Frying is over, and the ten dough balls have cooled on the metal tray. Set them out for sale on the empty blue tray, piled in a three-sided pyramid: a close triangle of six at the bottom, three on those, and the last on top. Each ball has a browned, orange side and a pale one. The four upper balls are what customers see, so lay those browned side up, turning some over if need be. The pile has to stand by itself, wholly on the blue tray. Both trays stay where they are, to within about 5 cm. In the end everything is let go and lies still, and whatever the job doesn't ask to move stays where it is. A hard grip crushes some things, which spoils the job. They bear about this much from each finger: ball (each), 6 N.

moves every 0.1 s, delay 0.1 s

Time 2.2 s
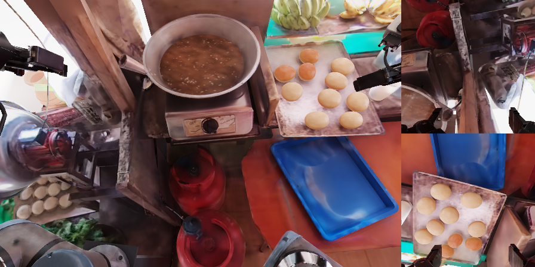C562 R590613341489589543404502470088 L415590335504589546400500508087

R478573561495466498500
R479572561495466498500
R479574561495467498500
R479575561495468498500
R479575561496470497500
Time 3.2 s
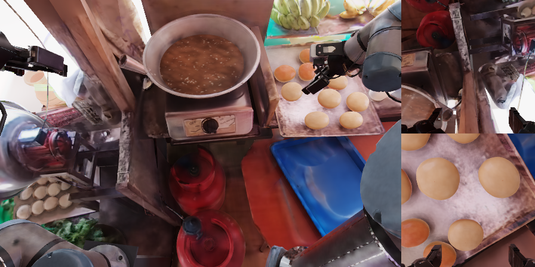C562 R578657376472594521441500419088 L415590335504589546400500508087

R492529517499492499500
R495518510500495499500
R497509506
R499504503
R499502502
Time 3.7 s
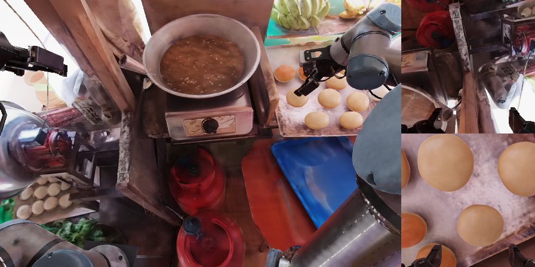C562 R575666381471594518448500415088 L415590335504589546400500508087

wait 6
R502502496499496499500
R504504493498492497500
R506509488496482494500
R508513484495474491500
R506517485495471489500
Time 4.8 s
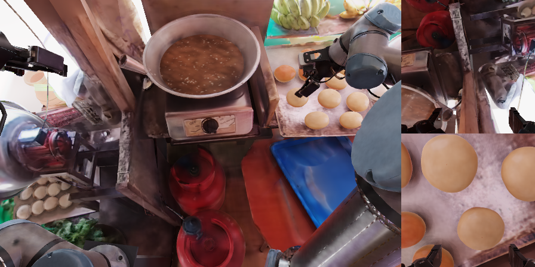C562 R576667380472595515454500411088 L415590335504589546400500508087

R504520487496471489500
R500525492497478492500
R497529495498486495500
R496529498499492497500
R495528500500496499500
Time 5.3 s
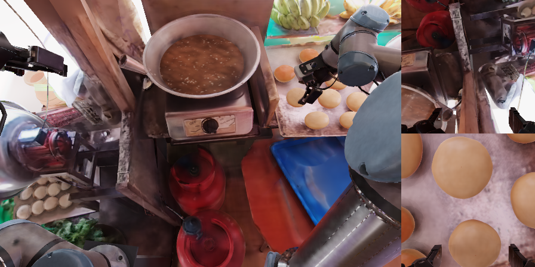C562 R577673377479598505478500402088 L415590335504589546400500508087

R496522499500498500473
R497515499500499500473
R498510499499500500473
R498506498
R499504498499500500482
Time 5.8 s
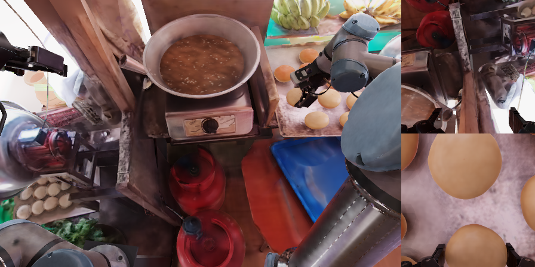C562 R576679377480598504480500402071 L415590335504589546400500508087

R499503498
R499493499
R499483499
R499467499
R500450501
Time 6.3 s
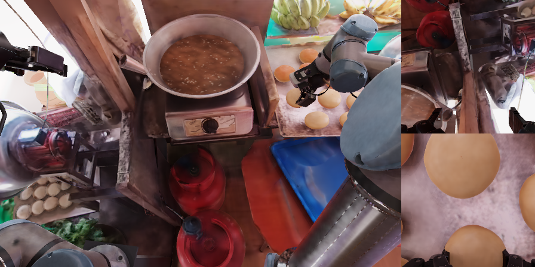C562 R575679376480598503480499402061 L415590335504589546400500508087

R501449501
R501452501
R501465501
R501476501
R501485501
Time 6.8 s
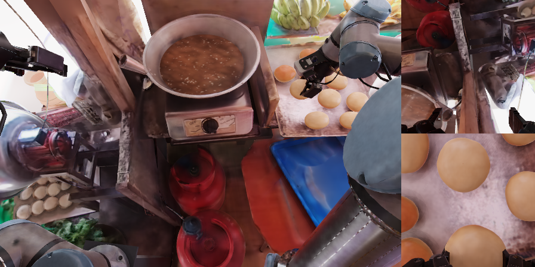C562 R575666376480598503480499402061 L415590335504589546400500508087

R501491501
R501494501
R501498501
hold
hold
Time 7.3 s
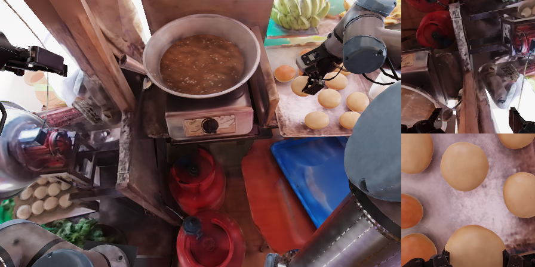C562 R575663377480598504480500402061 L415590335504589546400500508087

R500502500
R500502500
R499502500
R499502499
R499502499
R499502499
R499502499
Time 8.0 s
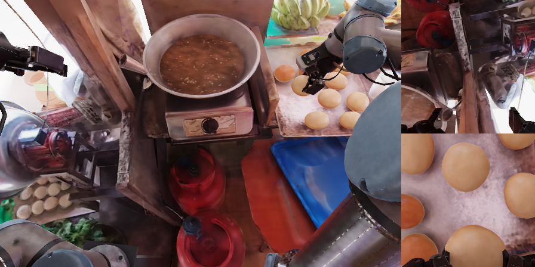C562 R576663377480598504480500402061 L415590335504589546400500508087

hold
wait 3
R502499490
R504498481
R510496456500501500500
R516494435
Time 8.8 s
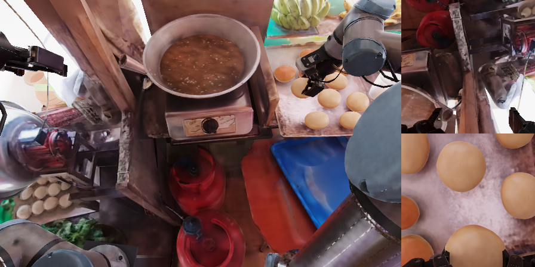C562 R575664374480598503480499402061 L415590335504589546400500508087

R520497414501502499500
R523501398
R525509389501503499500
R525515385500503499500
R525526384500504499500
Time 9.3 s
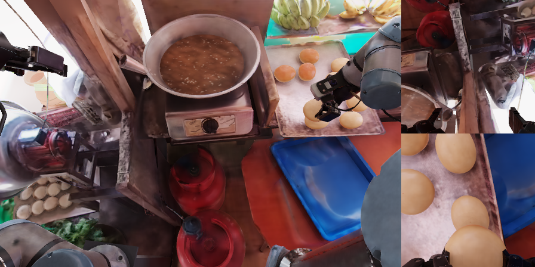C562 R581664349480598504479500402061 L415590335504589546400500508087

R524534385500504499500
R523545389500504499500
R522554392500503499500
R521563397500503498500
R520569401500503498500
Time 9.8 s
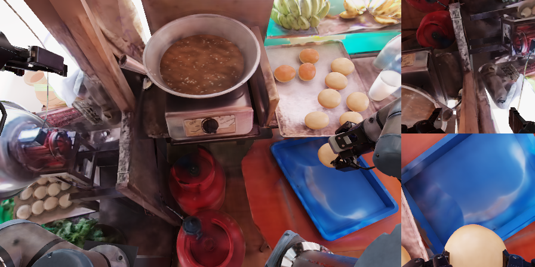C562 R589675315481598504475499403061 L415590335504589546400500508087

R518573413500503499500
R515574424
R510568446
R506562464
R503549479
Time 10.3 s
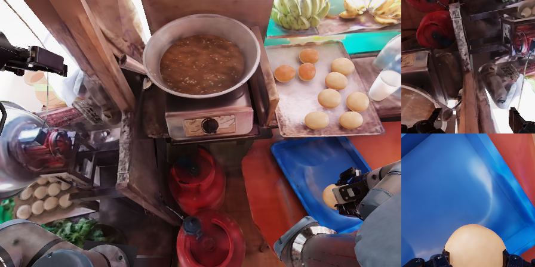C562 R594697290482598505472500404061 L415590335504589546400500508087

R501538489
R501525494
R501515497
R501508499500500499521
R501503499500500499521
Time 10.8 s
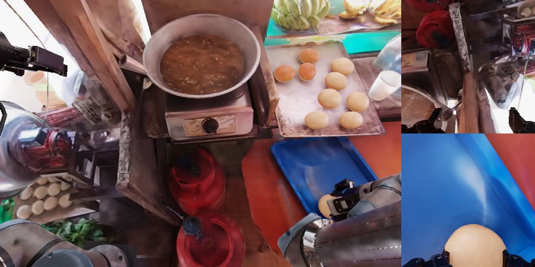C562 R595708286482598505472500404061 L415590335504589546400500508087

R501501500500500499521
R501500500500500499521
R500500500500500500513
hold
hold
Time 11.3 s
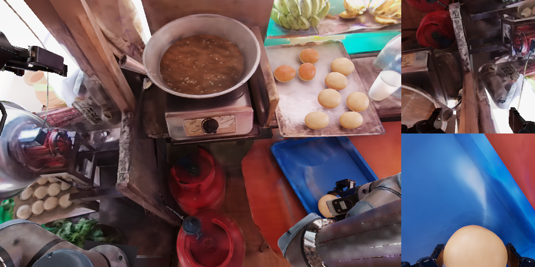C562 R595708286482598505472500404082 L415590335504589546400500508087

hold
R502490500
R504481499
R508466505500504499500
R512455511500507498500
R516448528500515497500
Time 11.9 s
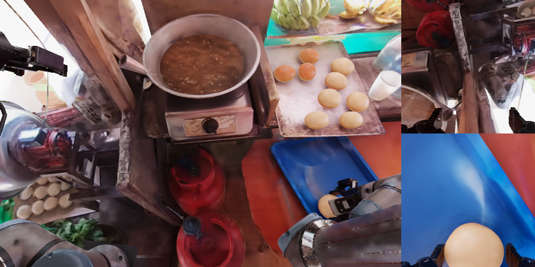C562 R595705286482598505471499404082 L415590335504589546400500508087

R519445544499522496500
R521446557498529495500
R522448566498533495500
R521452571497537495500
R521455573497538495500
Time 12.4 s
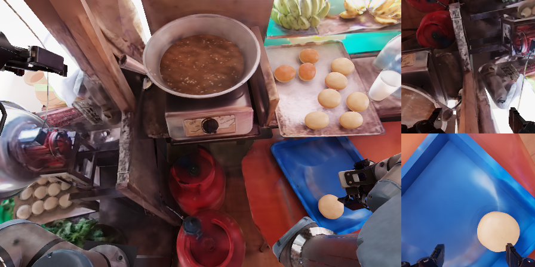C562 R601689299487599507450499414082 L415590335504589546400500508087

R520459574496540495500
R520461575496540495500
R520462576495540495500
R521463577495540496500
R521465577495539497500
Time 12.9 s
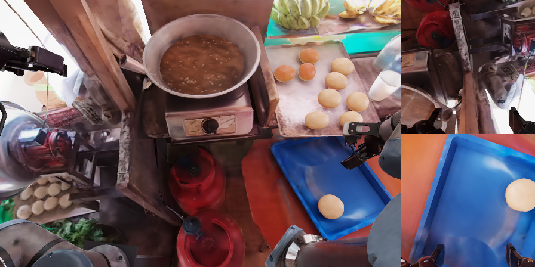C562 R608677321495600506419500441082 L415590335504589546400500508087

R521466578495537497500
R519471573495532498500
R518476568496528498500
R514486555497521499500
R511495543498516499500
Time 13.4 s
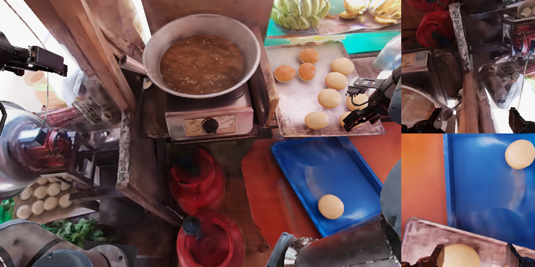C562 R614667343499600502403500474082 L415590335504589546400500508087

R507499528498510499500
R504501517499506499500
R503501509499503500500
R502501505
R501500503
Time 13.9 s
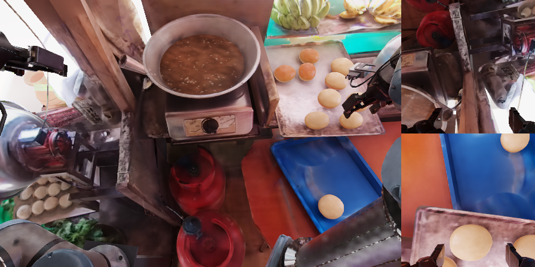C562 R616667351500600500401500485082 L415590335504589546400500508087

hold
hold
hold
hold
hold
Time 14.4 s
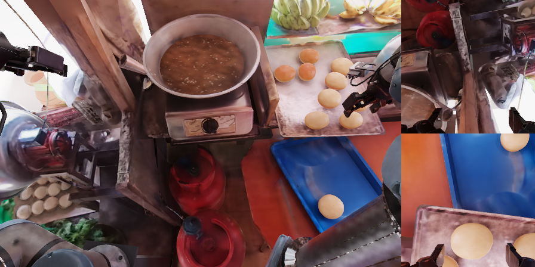C562 R616667352500600499401500485082 L415590335504589546400500508087

hold
R501508500500503500500
R501516500500506500500
R502528500500508500500
R502539500500509500500
R501539499500507500500
R501536499500505500500
R501527499500503500474
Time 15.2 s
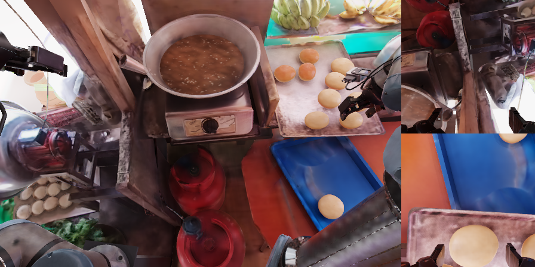C562 R616674352500600500400500492082 L415590335504589546400500508087

R500518499500501500474
R500511499500501500474
R500506499
R500504499500500500483
R500503498
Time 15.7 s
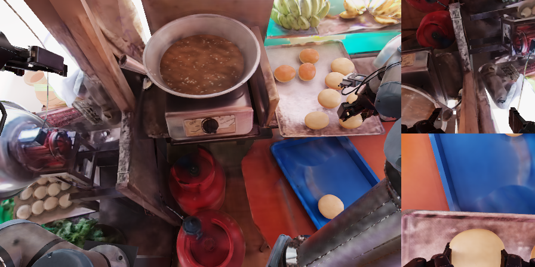C562 R617680352500600500400500494057 L415590335504589546400500508087

R500493498
R500483499
R500466499
R501451500
R501449501
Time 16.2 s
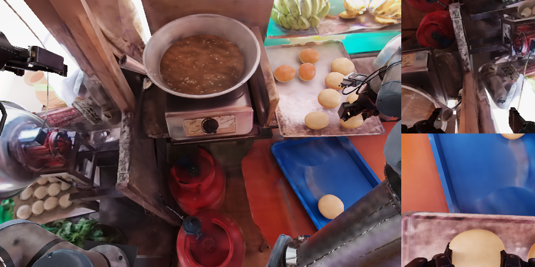C562 R616677351499600499400499494056 L415590335504589546400500508087

R501452501
R501465501
R501476501
R501485501
R501491501
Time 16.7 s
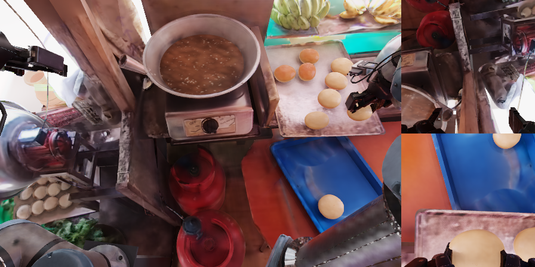C562 R616666351500600500400499494056 L415590335504589546400500508087

R501495501
R501498501
hold
hold
R500502500
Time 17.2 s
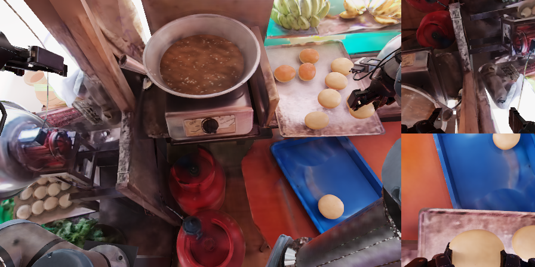C562 R617663352500600500400500494056 L415590335504589546400500508087

R500502500
R500502500
R499502499
R499502499
R499502499
R499502499
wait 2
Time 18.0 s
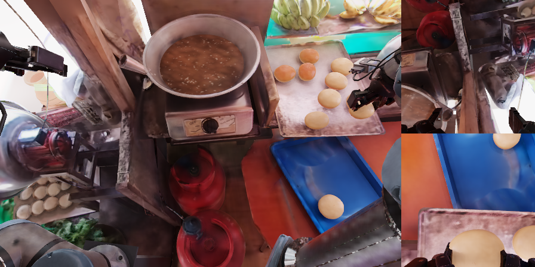C562 R617664352500600500400500494056 L415590335504589546400500508087

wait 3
R496502493
R492505485
R481512465500501500500
R472517448500502499500
R463526430500503500500
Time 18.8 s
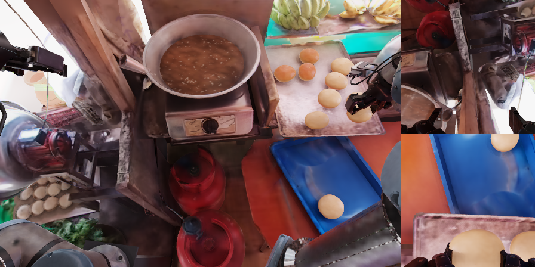C562 R614666348500600500400500494056 L415590335504589546400500508087

R456532417500504500500
R453540410500505500500
R451545407500505500500
R452555411501505500500
R454564415501505500500
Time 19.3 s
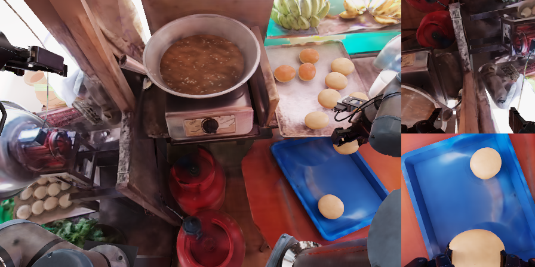C562 R602676324500600499400500498056 L415590335504589546400500508087

R463571430501504500500
R470575444500503500500
R480568463
R487560477
R493546487
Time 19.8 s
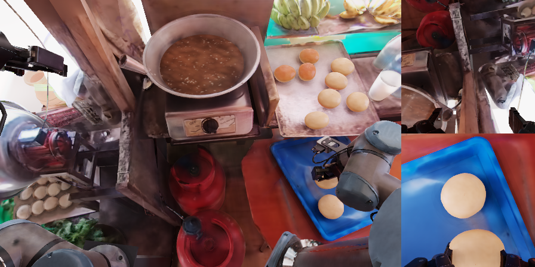C562 R591697304500600500400500501056 L415590335504589546400500508087

R497536493
R499524497
R500515499
R500508500500501500521
R500503500500501500521
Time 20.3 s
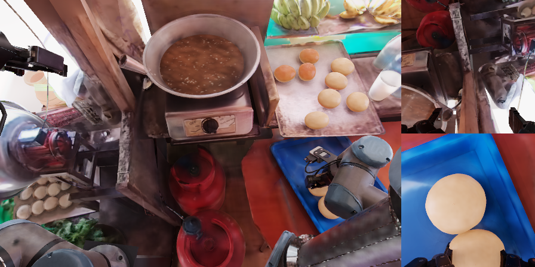C562 R590707302500600499400500502056 L415590335504589546400500508087

R500501500500501500521
R500500500500500500521
R500500500500500500512
hold
hold
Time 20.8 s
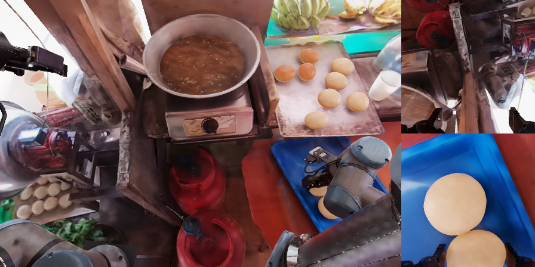C562 R590708302500600499400500503077 L415590335504589546400500508087

R500489500
R500480500
R500461508
R501447516501499499500
R500435538501498499511
R498427556501497499511
R497425574501496500511
